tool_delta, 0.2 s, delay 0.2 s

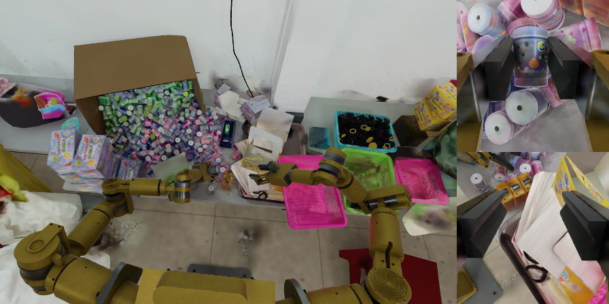R 138 991 465, -45 79 43, 69 -1 73, 47. L -52 1194 564, 28 84 47, 29 39 -87, 26. Camera 1243, 1 87 49, 100 -2 0

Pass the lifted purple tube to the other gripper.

R500500500500500500501 L499499500500500500474
